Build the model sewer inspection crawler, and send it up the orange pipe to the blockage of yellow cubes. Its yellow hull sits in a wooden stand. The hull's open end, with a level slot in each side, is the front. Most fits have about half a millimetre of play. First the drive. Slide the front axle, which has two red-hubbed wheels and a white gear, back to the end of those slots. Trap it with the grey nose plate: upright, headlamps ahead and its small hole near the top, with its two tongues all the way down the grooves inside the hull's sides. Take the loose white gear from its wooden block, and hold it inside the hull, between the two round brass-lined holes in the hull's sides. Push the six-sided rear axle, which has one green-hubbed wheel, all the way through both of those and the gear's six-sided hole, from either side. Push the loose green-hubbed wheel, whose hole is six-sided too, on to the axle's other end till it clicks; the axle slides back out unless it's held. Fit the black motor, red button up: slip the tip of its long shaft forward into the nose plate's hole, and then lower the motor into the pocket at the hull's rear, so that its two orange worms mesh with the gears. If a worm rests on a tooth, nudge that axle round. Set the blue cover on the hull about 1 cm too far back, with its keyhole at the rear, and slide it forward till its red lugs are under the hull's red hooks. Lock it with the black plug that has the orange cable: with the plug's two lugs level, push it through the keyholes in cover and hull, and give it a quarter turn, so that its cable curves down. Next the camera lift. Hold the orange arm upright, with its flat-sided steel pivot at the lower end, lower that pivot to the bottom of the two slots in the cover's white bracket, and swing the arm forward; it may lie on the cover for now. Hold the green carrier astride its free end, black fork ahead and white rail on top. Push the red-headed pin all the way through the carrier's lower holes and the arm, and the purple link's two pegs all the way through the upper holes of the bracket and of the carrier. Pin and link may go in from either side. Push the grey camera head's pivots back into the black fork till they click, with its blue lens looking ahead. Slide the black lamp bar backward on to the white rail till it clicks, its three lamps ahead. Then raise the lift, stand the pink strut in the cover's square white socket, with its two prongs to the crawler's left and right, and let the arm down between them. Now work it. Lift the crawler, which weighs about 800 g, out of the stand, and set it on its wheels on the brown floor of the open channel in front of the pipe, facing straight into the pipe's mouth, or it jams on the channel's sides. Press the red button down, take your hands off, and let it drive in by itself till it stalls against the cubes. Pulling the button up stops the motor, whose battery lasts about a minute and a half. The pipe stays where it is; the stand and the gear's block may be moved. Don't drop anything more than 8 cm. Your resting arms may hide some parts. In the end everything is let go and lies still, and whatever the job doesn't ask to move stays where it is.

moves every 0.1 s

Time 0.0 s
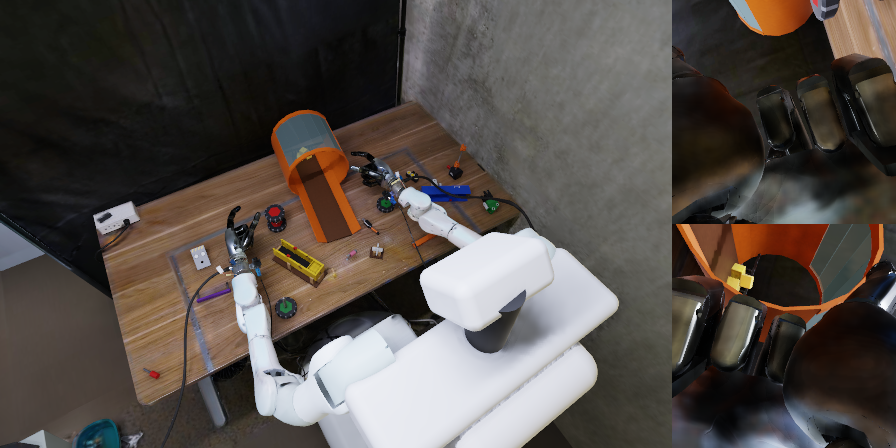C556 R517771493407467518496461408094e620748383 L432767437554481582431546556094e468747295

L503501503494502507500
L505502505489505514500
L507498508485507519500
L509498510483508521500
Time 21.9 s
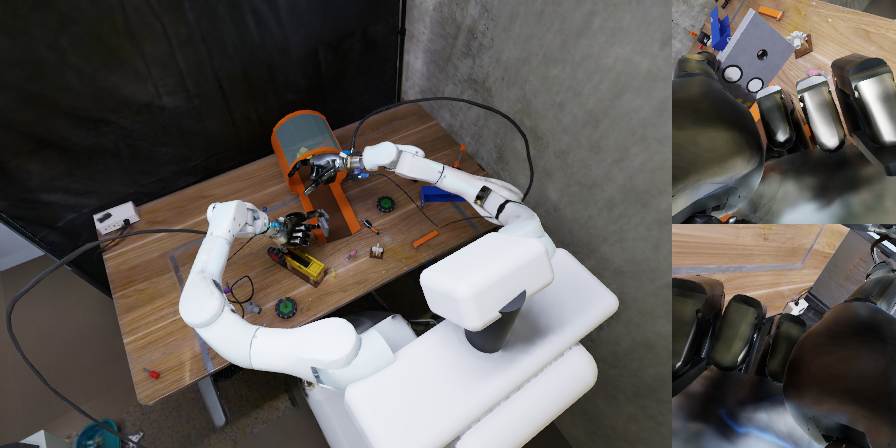C556 R476743445422527444549471417094e618722413 L492759425598503521498600494046e437695324

L524495500501503491490
L508500500
hold
hold
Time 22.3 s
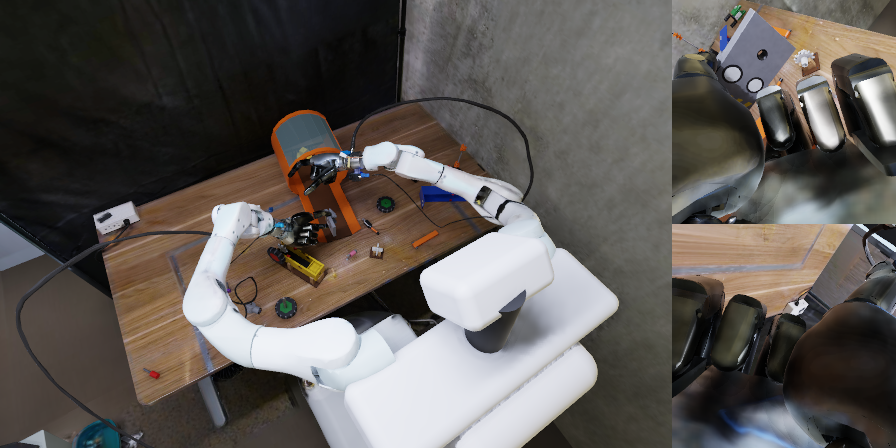C556 R476743445422527444549471417094e618721413 L496758425598498519503600494046e438697325

hold
R503495495507496498460
R507491491514491497460
R509486487521486496462
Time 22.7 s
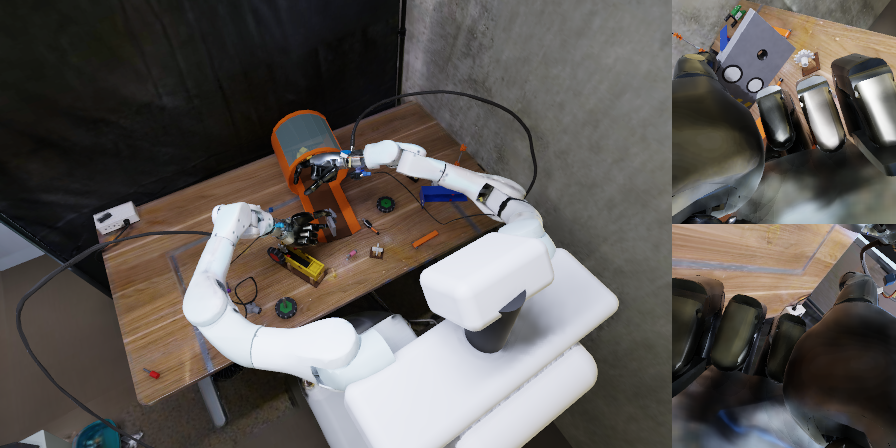C556 R478741442427537442555480419046e619719414 L496758425598498519503600494046e438697325

R511487486524485495480
R511488484525484495492
R512490483525484495500
R512492484524484494500
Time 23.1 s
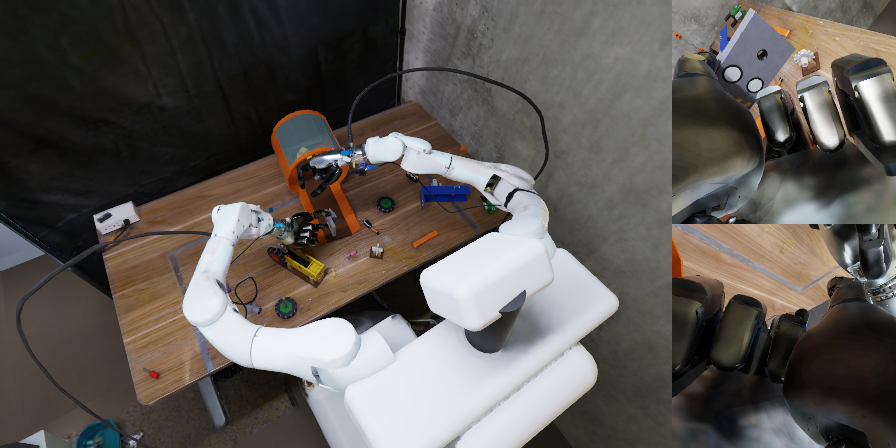C556 R482737437442559444569499428030e622712417 L496758425598498519503600494046e438697325

R512493484524483494500
R511494484525483495500
R511495484525484495500
R512496483524484495500
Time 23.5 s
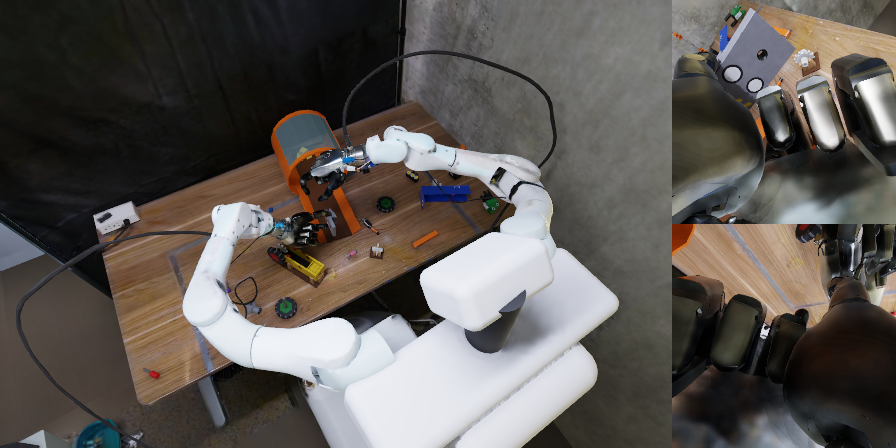C556 R487735430461583459586516451030e625705420 L496758425598498519503600494046e438697325

R512497482524483495500
R512499483525483494500
R512500482525483494500
R511500482524483495500
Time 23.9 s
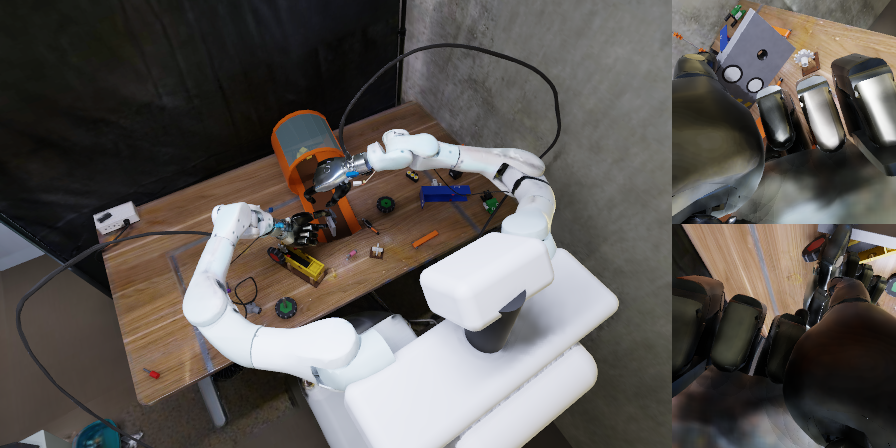C556 R492735424476595483596521479030e625700421 L496758425598498519503600494046e438697325

R511502482524484495500
R512504482524484495500
R512505481524483494500
R512506482524483494500
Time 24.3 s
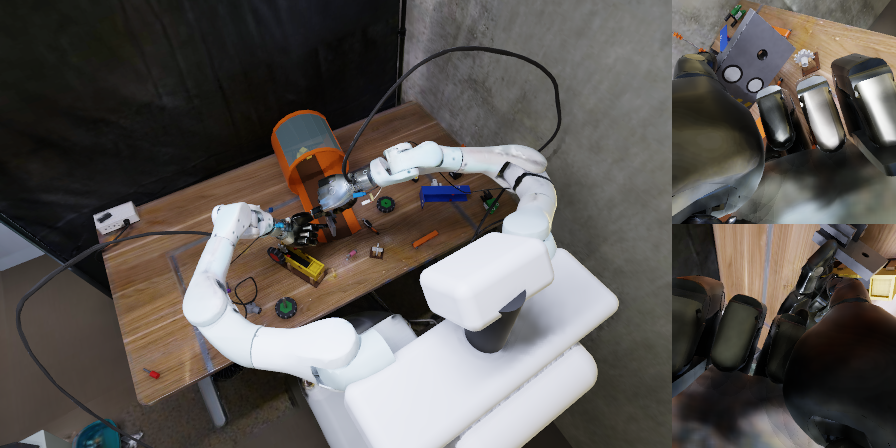C556 R497737418484598512599515507030e625697422 L496758425598498519503600494046e438697325

R511507482524483495500
R510509482521484495500
R509512483519486495500
R505518491515489497500
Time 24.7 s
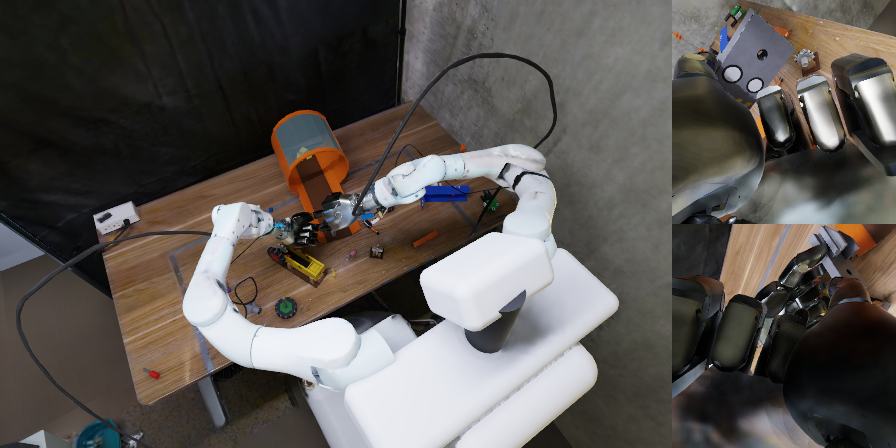C556 R501739414486592535596504528030e625697422 L496758425598498519503600494046e438697325

R502524495510492498500
R502519498504496498500
R502509496
R500502499
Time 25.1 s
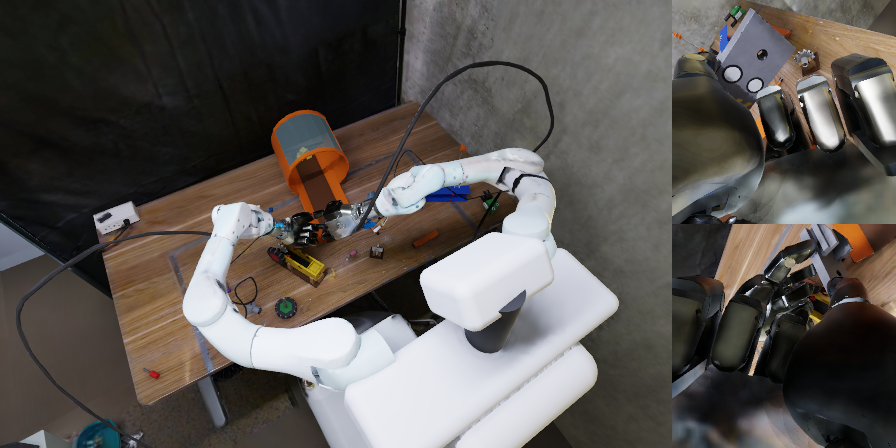C556 R501745413485589542594499534030e625699421 L496758425598498519503600494046e438697325

R499501500
hold
R498509503
R497516506
R499517506
R499515504499500499495
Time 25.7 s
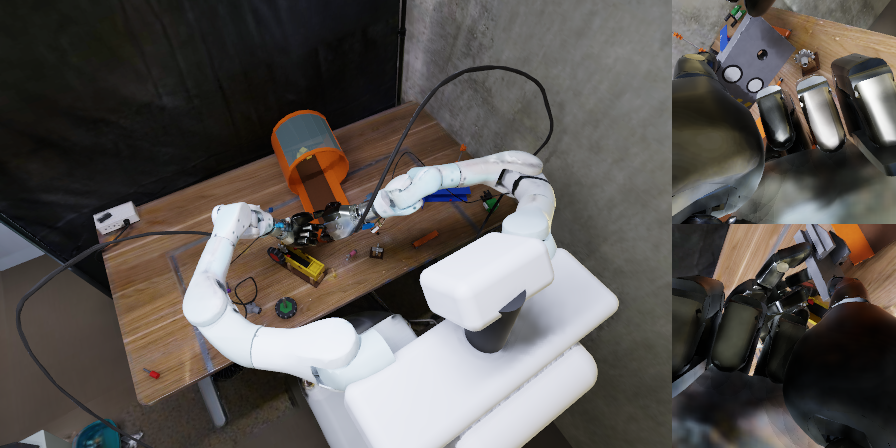C556 R500749415485589542594499535029e625701421 L496758425598498519503600494046e438697325

R499512504500500500495
R499511504
R499510503
R500507503
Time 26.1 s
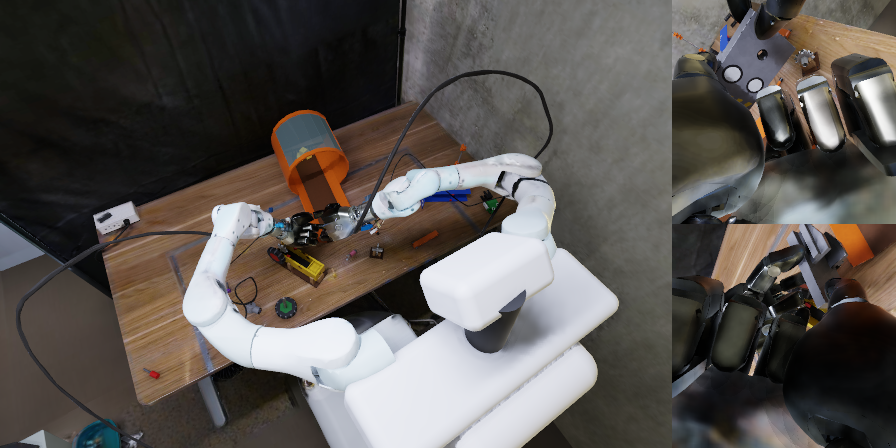C556 R500753416485589543594500535026e625703420 L496758425598498519503600494046e438697325

R500506503499500499494
R499507502499500500494
R499508503
R500506501
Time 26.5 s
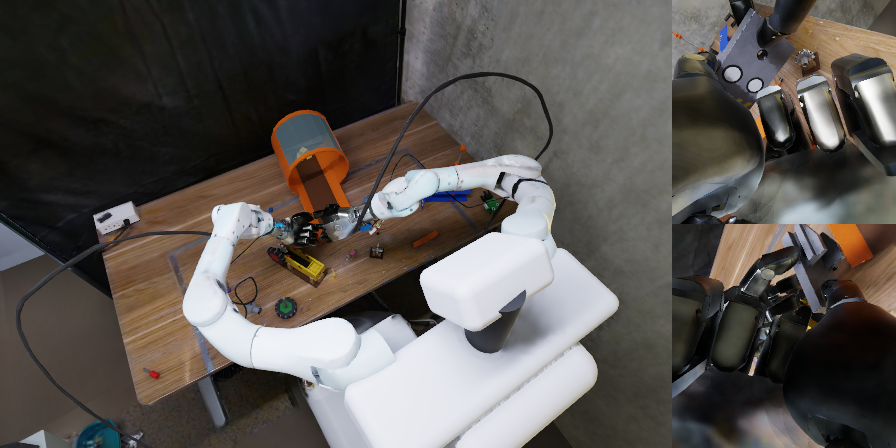C556 R499755417484589542594500535020e625703420 L496758425598498519503600494046e438697325

R500503502500500499481
R500501502500500499481
R500500501500500500494
R500500501501500500494
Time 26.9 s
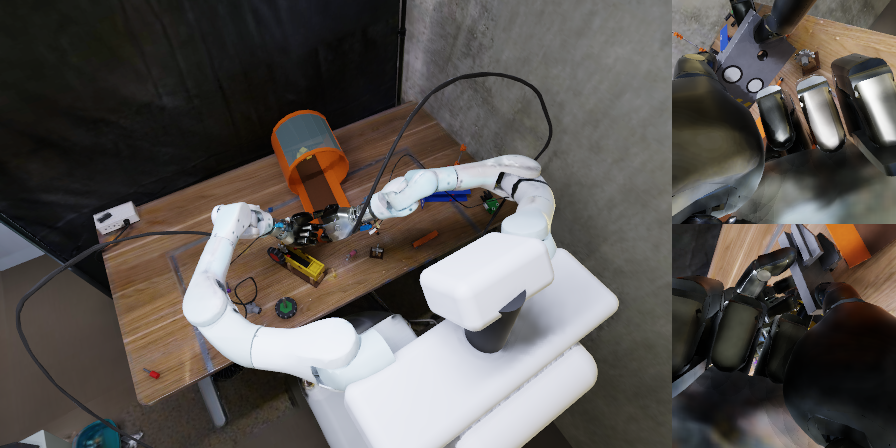C556 R499756417485590542594499535009e625703420 L496758425598498519503600495046e438697325

R500500501501500500494
hold
hold
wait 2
L500500500500500500518
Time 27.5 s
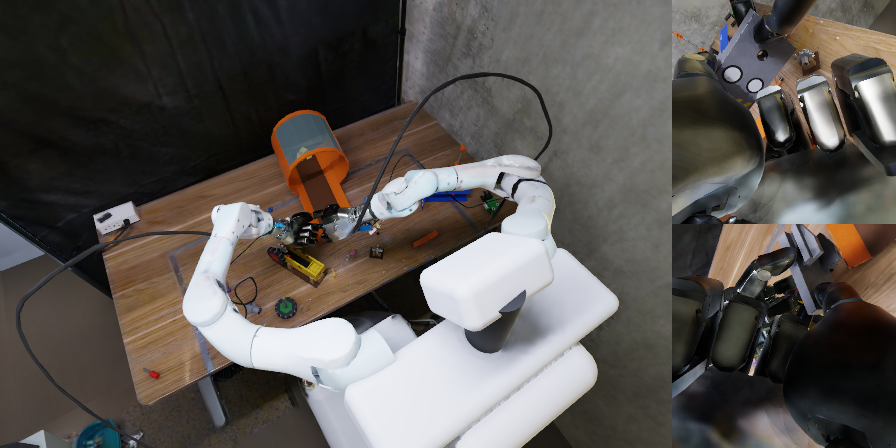C556 R499756417485589542594499535009e625703420 L496758425598498519503600495046e438697325

L500500500500500500518
L500500500500500500516
hold
hold
